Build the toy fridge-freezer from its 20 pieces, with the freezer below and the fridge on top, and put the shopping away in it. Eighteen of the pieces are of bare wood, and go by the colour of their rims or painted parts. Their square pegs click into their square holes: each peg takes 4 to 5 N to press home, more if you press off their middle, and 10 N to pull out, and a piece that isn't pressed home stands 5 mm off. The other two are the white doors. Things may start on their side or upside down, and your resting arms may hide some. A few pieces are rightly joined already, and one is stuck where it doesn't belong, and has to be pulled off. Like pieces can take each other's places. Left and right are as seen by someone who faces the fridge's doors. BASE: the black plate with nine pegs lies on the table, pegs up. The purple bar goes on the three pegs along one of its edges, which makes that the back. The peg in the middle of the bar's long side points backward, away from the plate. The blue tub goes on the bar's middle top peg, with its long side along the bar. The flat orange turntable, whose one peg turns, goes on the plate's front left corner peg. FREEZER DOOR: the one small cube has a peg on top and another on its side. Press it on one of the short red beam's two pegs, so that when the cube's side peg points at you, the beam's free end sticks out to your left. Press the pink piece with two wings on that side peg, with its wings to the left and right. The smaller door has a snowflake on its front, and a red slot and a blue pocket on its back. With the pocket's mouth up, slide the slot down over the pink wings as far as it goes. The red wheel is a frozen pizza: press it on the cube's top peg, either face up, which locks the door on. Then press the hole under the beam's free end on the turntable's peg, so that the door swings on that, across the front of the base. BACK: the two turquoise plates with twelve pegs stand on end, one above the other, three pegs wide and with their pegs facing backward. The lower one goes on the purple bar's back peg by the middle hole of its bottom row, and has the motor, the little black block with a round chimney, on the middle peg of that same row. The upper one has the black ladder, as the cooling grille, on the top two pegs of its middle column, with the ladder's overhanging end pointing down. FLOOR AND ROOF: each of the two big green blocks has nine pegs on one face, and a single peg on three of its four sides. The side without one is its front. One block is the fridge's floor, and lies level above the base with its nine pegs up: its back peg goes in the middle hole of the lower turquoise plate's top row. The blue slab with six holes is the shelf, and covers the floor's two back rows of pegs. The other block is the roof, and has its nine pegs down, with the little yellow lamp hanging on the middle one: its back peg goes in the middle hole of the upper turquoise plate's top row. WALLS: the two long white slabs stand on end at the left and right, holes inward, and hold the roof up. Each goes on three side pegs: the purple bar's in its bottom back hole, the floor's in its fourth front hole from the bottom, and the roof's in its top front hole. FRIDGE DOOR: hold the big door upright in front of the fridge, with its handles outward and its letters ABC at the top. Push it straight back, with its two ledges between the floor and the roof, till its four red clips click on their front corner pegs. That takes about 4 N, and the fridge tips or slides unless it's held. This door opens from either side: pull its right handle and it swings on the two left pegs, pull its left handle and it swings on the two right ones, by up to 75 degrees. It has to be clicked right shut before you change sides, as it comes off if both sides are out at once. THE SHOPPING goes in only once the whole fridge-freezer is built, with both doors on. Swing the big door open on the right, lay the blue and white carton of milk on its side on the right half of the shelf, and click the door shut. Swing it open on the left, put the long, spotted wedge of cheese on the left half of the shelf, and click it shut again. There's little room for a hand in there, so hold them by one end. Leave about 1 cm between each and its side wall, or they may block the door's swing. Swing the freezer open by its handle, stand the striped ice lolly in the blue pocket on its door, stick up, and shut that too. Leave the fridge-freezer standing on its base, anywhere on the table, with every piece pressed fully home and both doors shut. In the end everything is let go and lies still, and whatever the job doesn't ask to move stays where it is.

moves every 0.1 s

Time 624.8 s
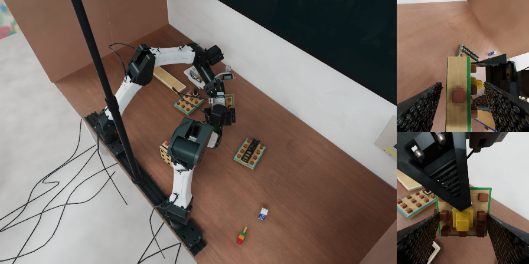C554 R527733455521532592597479485077 L526729461554557439475442423075

hold
L500501500500500500460
L500501500500500500460
L499501500500500500460
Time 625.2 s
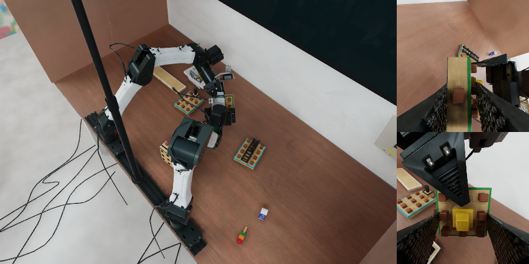C554 R527733455521532592597479485077 L527729461555558439475442423043

L499501500500500500460
L499501500500500500460
L499501500500500500460
hold
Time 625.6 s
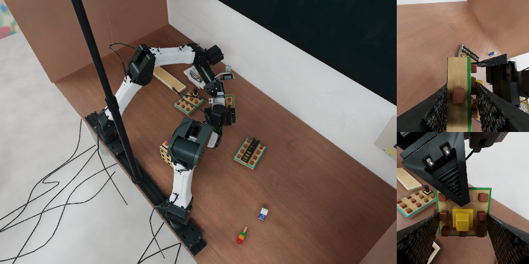C554 R527733455521532592597479485077 L527729461555557439474442423043

hold
hold
R498500501500500501514
R496500501500500501514
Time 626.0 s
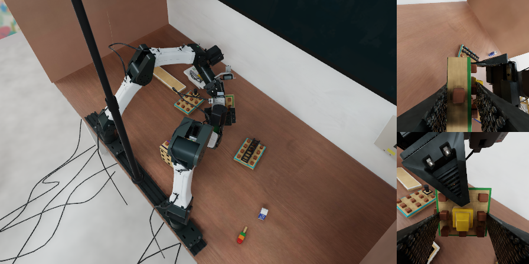C554 R527733455522531593596478485083 L526730461554558439475442422043

R498500501500500501513
R498504498 L501494499
R498505498 L502493499
R498506497 L502493499
R498506497 L502493499
R498506497 L502493499
R498506497 L502493499
R498506497 L502493499
R498506497 L502493499
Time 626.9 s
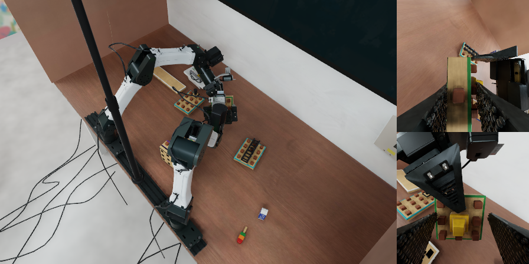C554 R527731456521530593596478485090 L526731461554559440476442422043

R498506497 L502493499
R498506497 L502494499
R498506497 L502494500
R498506497 L501495500
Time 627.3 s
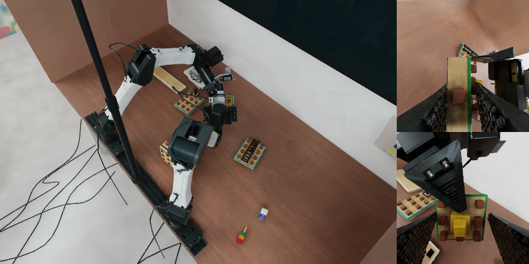C554 R527732456521530593597479485090 L526731461554558439475442423043

R499505497 L501496500
R499505497 L501496500
R499505497 L501497500
R499505497 L501497500
R499505497 L501496500
R499504497 L501497500
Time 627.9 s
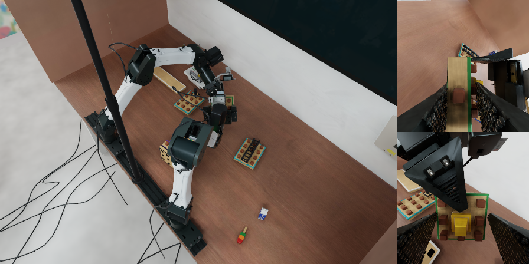C554 R527732456521531593597479485090 L526731461554558439475442423043

R499504498 L501496501
R499503498 L501496500
R499503498 L501497500
R499503498 L501497500
R500503497 L501497500
R500503497 L501496500
R497493493500500500500 L493490503504502498490
R495482487501500500500 L485483506509504497490
R495476483 L482484499515509495490
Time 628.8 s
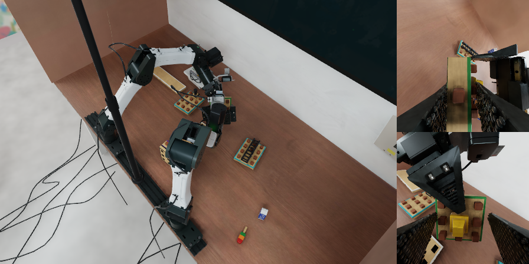C554 R525729454520531593597480486090 L524731460551559438474441423043

R497475481 L483484492522512492490
R498488477500502506500 L481485488526514491490
R497501473499502512500 L479490484526515493490
R500512471499502519500 L480495483526516494490
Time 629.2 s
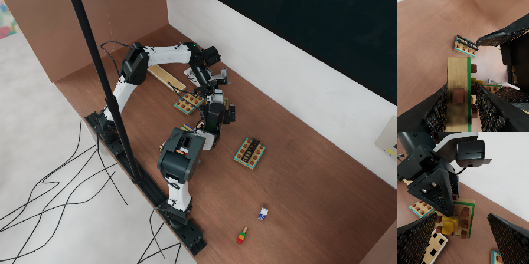C554 R524722447520531593598485484090 L518729455547568443460459418043

R501517471499501523500 L480499486527515495490
R499521471499500525500 L479500488527515495490
R497521471500500526500 L478499488527515495490
R495520472500500527500 L478499488527515495490
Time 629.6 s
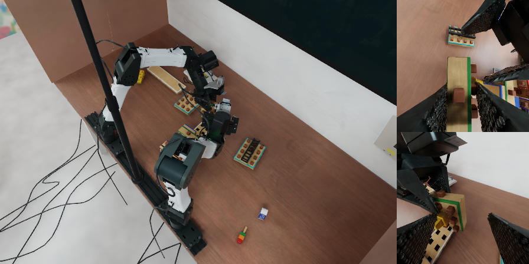C554 R525727440516535592598504482090 L514730450542577451447476418043

R495519472500500528500 L479501489527515495490
R495519472501499528500 L484510492523511496490
R494519472501499528500 L490518495518508497490
R493519472500499528500 L492516500513504500490
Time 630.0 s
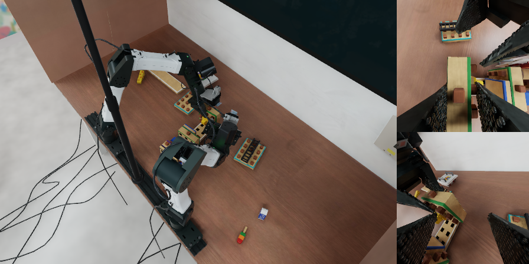C554 R525733430507538592592534479090 L510733444540583461435496424043

R492516472501498527500 L492509504509501501490
R492518472501498527500 L495501506507500500490
R491521471500498528500 L495499505505500499490
R490521472500498529500 L495498504505500499490
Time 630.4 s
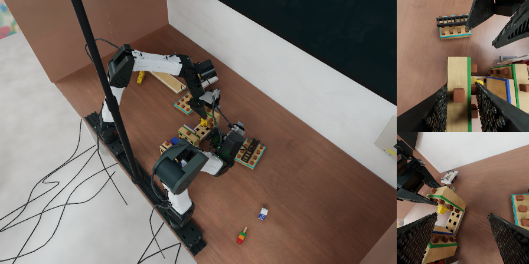C554 R525737421499538593580556478090 L510735444538585463434497425043

R490522472500498529500 L495498504505500499490
R490519480499498522500 L495497504505500499490
R489519481499498521500 L495497504505500499490
R490517481500498519500 L495497504504499499490
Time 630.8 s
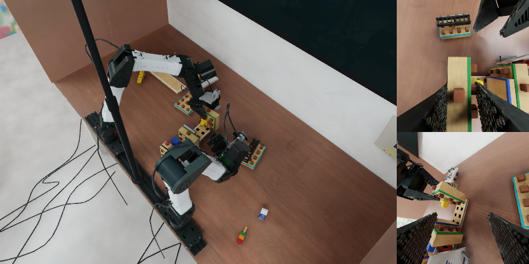C554 R525740416492536593567571478090 L510735444538585463434497425043

R492518479499499520500 L495497504504499499490
R492515485499498515500 L495497504504499499490
R492513487500498513500 L496497504504499500490
R492512488500498512500 L496498504504499500490
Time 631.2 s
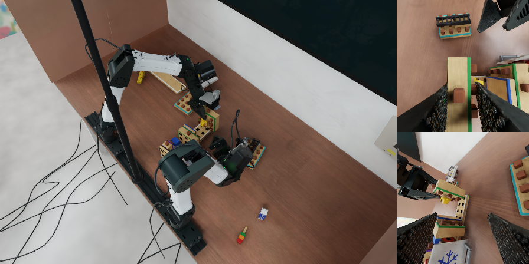C554 R524742412488535593557579478090 L509736444538585463434497425043

R493514487499499512500 L496499504504499500490
R493513487499499512500 L496500504504499500490
R493513487499499512500 L496500504504499500490
R493513487500499512500 L496501504504499501490
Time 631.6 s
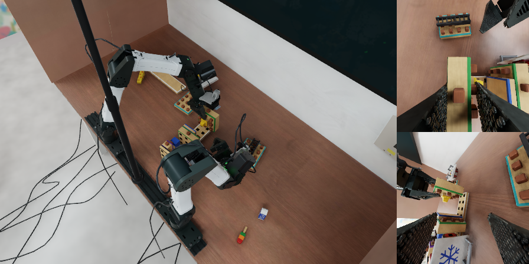C554 R524744409485534593550583477090 L509736444538585463434497425043

R493512489500499510500 L496501504504499501490
R493510492500499507500 L496501504504499501490
R493508494500499505500 L496501504504499500490
R494508494500499505500 L496501504504499500490
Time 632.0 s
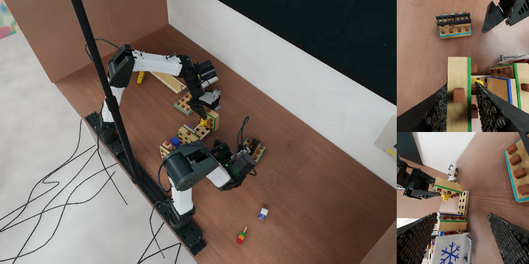C554 R524745408484533593547585477090 L509736444538585464434498425043

R495508494499499504500 L496501503503500500490
R495508495499499504500 L496499503
R496508495500499503500 L497499502
R497507496 L497499503
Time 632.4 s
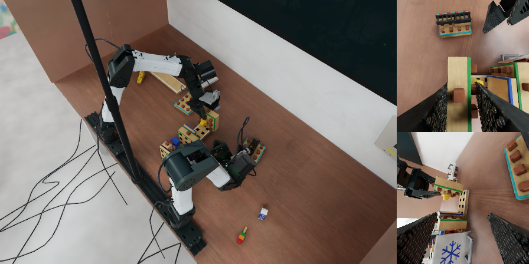C554 R523745408483534593545586477090 L509736444538585464434498425043

R497507496 L497499503
R497507496 L497499502
R497506496 L497499503
R497506496 L497499503
R497506496 L497499503
R497506496 L497499502
R497506496 L497499503
